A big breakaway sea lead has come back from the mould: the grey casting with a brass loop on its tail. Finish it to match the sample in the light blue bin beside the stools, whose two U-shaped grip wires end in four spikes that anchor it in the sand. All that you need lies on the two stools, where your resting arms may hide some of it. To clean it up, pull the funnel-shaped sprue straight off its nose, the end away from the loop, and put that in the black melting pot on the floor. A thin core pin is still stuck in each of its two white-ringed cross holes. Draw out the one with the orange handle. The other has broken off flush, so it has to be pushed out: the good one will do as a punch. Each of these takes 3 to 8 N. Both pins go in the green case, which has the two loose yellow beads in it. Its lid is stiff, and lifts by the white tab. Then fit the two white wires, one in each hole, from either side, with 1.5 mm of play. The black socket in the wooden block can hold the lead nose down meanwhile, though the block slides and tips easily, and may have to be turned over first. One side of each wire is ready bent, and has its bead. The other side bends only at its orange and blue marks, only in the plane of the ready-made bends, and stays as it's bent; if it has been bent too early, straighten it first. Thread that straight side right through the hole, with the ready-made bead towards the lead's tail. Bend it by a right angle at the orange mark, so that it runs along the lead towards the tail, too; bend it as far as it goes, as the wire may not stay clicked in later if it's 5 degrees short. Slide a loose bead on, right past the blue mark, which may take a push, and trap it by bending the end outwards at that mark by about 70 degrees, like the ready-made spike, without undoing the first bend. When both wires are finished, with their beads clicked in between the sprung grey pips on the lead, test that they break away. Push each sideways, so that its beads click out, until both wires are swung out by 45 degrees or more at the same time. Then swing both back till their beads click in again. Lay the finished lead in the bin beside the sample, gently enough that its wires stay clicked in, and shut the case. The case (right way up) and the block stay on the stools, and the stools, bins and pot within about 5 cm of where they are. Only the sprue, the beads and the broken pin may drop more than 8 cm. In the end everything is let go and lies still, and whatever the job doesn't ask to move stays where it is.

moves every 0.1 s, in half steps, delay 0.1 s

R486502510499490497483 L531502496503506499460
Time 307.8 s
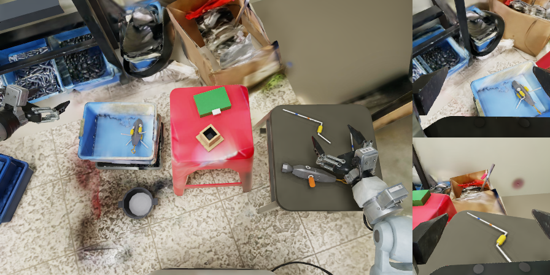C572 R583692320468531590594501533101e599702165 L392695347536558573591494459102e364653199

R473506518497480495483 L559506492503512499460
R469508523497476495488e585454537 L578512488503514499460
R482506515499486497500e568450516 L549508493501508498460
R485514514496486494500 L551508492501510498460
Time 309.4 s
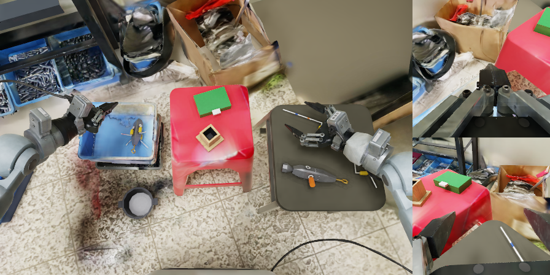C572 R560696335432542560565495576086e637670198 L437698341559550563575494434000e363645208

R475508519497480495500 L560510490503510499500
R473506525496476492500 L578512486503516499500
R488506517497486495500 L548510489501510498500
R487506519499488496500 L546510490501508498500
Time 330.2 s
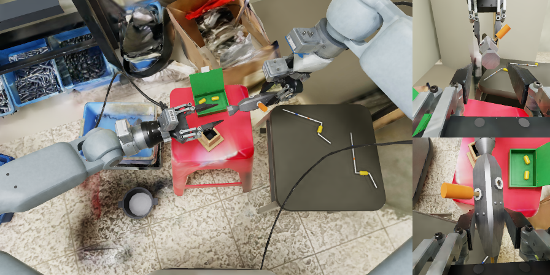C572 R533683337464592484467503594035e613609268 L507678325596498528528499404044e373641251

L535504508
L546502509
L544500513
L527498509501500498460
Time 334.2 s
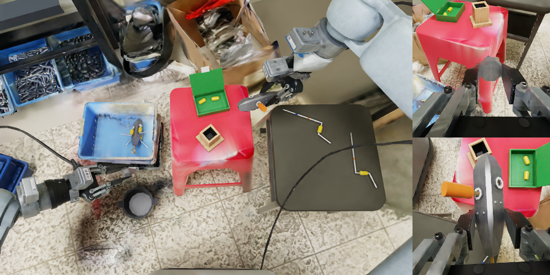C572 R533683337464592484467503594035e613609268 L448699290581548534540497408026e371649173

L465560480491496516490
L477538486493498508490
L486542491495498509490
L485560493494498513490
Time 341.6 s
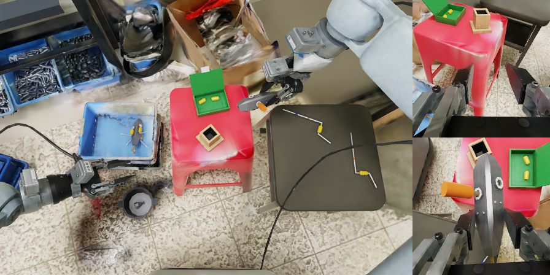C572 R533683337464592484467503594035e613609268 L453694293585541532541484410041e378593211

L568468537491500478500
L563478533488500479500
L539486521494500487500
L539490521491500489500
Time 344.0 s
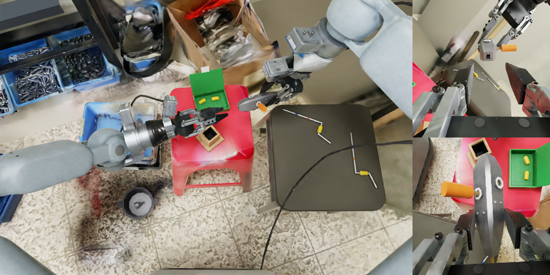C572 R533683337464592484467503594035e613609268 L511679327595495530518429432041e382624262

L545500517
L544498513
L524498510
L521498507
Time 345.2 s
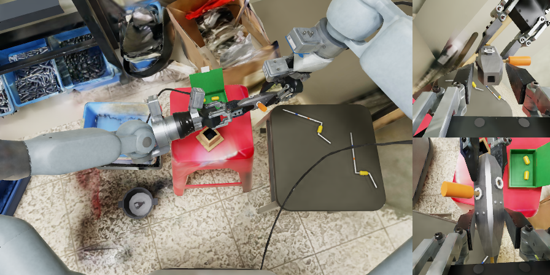C572 R533683337464592484467503594035e613609268 L526679333595495530517428432041e393625274

L504500501500500500460
L501500503500500500460
L502498501500500500470e494508498
L500498500500500500472e494508498
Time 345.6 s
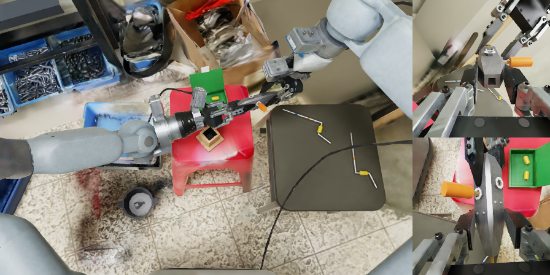C572 R533683337464592484467503594035e613609268 L527679333595495530517428432029e393625275

L500498500498500499472
L500498500498500499471
hold
hold
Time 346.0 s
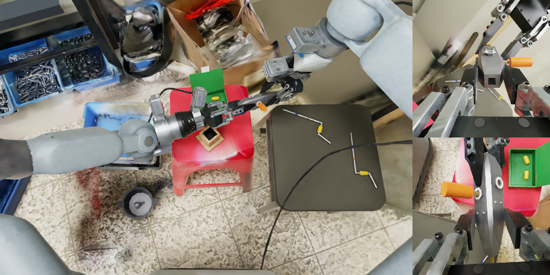C572 R533683337464592484467503594035e613609268 L527679333595495530517428433029e393626274

hold
hold
R500500500500498500518
R500500500500498500518
R500502500500500500515
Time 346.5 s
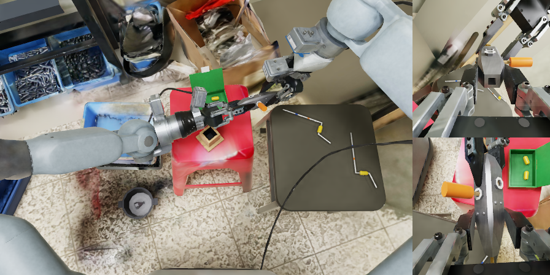C572 R532682337464592484467503594041e613609268 L527679333595495530517428433029e393626274

R502502501500500500505
hold
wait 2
R515476505500514500500
R526448511501528498500
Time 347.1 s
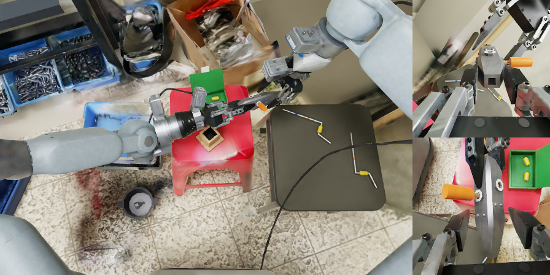C572 R533682337463592484468503595051e613608267 L527679333595495530517428433029e393626274

R522448509503524499500
R517456506502522501500 L485514508498490506490
R522456505499528502500e512470464 L470528515496480511490
R515468505499520502500e503466472 L463534515495476515490
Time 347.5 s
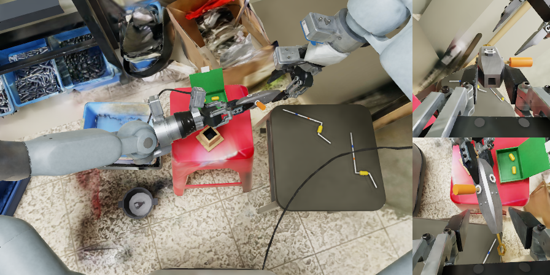C572 R537672339460591491486503599051e616606262 L525681335594498535523428435029e392625273

R509490503500508500500 L465534511494476517490
R504504499 L465532511493478515490
R501502498500504500500 L465532511493478515490
R496506499499512504500e504486482 L462534513495476515490
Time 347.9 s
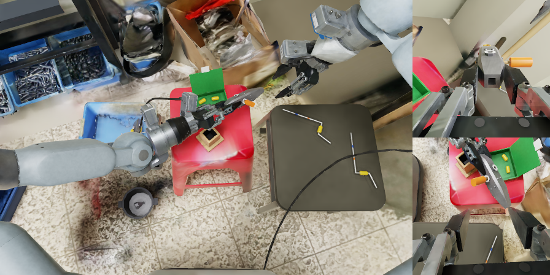C572 R539669339459591494493503600051e617602259 L517687338586510550542429443029e390622270

R493510496499520510500e511488474 L465532511495476515490e492498491
R494516494496528511500 L465536511492476516490e492502493
R489520490495532515500 L466530514493476515490
R485522489497532516500 L482516504497488508490
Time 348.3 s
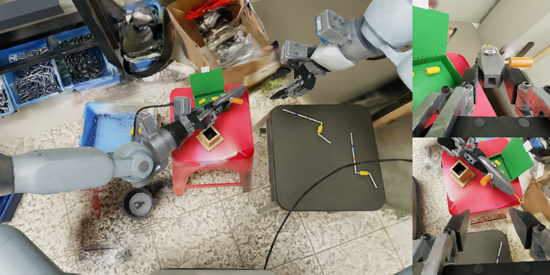C572 R537671340451587500509505599051e620602254 L509695342573522565559433456029e389621269

R483522488495530515500 L499504497
R480522485494530517500e527516465 Le489516494
R481522487496532518500e525514462 Le485520493
R487524487495532515500
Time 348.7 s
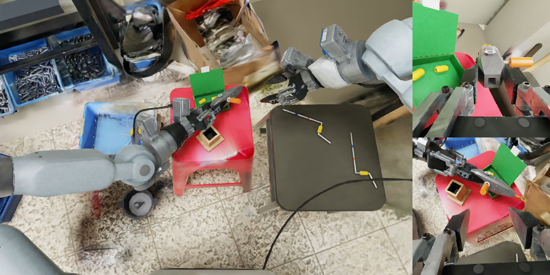C572 R534675339441580511532510594051e627608248 L508696342571524567562434458029e388622269

R484522486495532515500
R482522485495532515500
R480522483494530517500e520516466
R480524485494530517500e515508469 Le488518492
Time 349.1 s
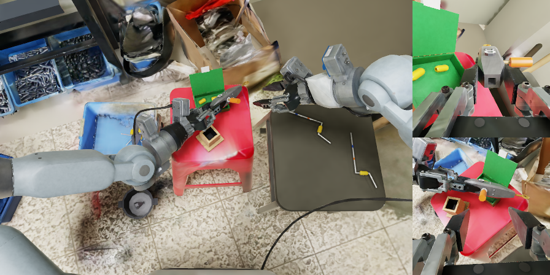C572 R532678338436573524552519583051e633614241 L508696342571524567562434458029e387624268

R483526488495532515500 Le486522491
R477528492497520509479
R473528497499508504479
R478526501499504502485e485476520
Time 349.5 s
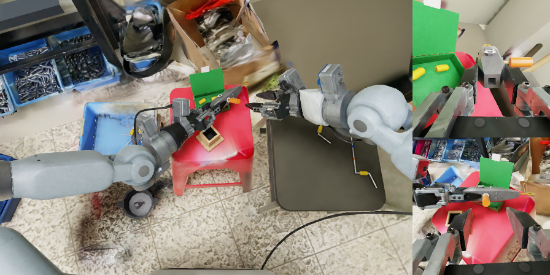C572 R529683337434567534564526572040e635616237 L508696342571524567562434458029e386626267

R485520501497502501495e484472516
R491516503498502499500 Le492514493
R492512506 Le490518492
R492514504500504500500
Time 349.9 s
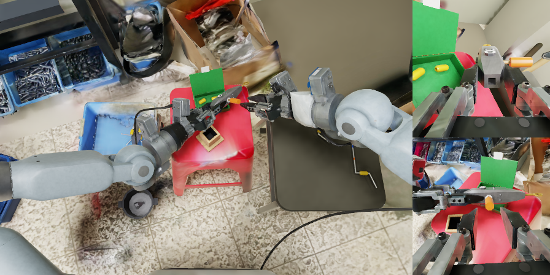C572 R525686338434567535565527570030e632612241 L508696342571524567562434458029e385627267

R492514504
R489514501499502502500e487482513
R493510502e489480509
R499506497
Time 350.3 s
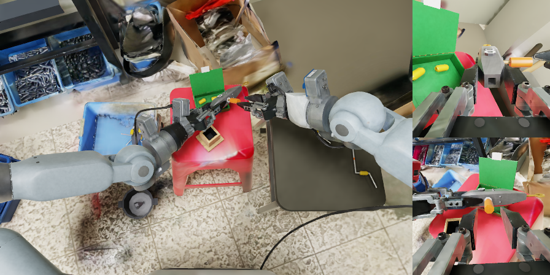C572 R524688339434566537567528569030e631611243 L508696342571524567562434458029e384629266

Le495510496
Le495510496
hold
hold
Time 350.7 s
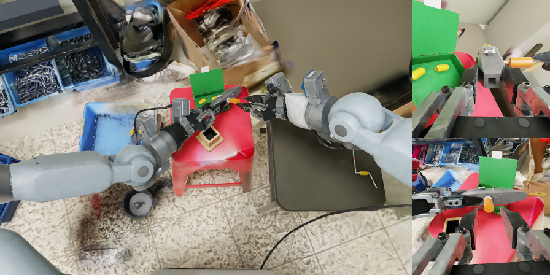C572 R524689339434566537567528569030e630610243 L508696342571524567562434458029e384630266

hold
R489512507
R480522515
R477532518
R477530520
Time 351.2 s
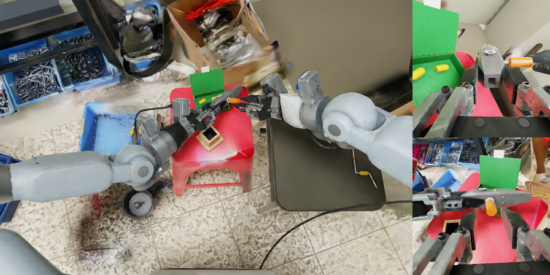C572 R521691340434566537567528569030e628609247 L508696342571524567562434458029e384630266

R485518512498500499470
R498506506498500499470
R503500505500500500480
R500500500499500502488
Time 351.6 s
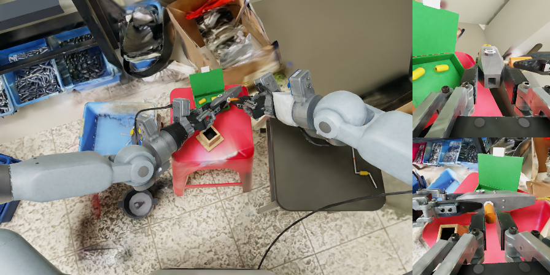C572 R519694342434566536567528569013e625608251 L508696342571524567562434458029e384630266

R500500500499500502488
R500500500500500500488
R503494497501502498490
R509488492503504497490
R515480488504506495490
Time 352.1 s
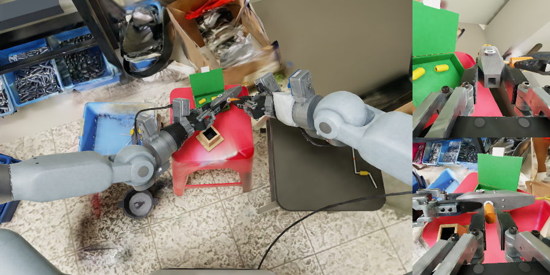C572 R519694342435567537568528568013e626608250 L508696342571524566562434458029e384630266

R520478485504506495490 L497502501
R525472483 L492506506
R527468482 L486512510
R528466484499498502490 L486510510
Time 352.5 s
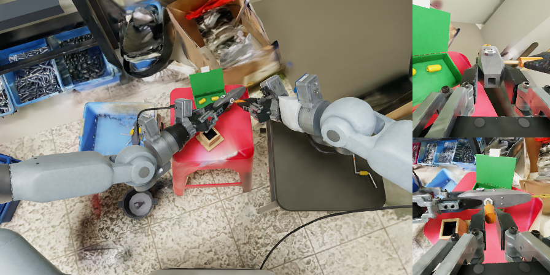C572 R523689338438568540570525567013e629609244 L509695341572523566561434457029e384630266

R530470485498494506490
R521482494
R511494504
hold
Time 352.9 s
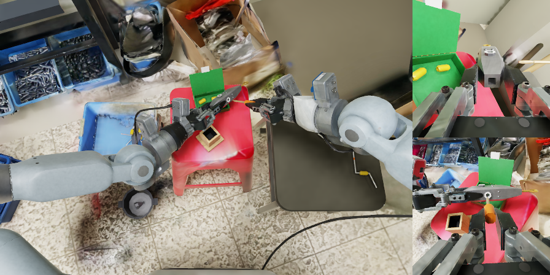C572 R528685336436566538568527568013e633611237 L508696342570524567562434458029e384629266

hold
R501500498 L501498498511504510490
R499498497498498499490 L501498498522510522490
R497498495 L503500499525512527490
R497496497 L500502500527510528490
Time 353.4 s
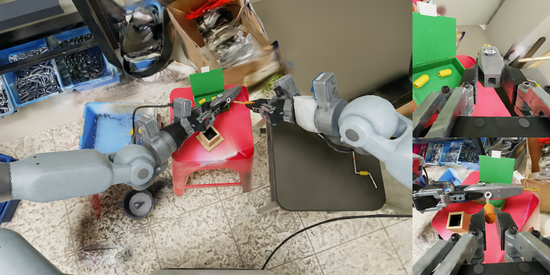C572 R527685335435567537567527569013e633611237 L508695342571524566566445449029e385627266

R495496496498498499490e489474503 L500502500527510526490e508488507
R494496494e484468503 L501502498525510525490e505492504
R498500499 L500502500525510527490
R497502501 L503502499525512527490
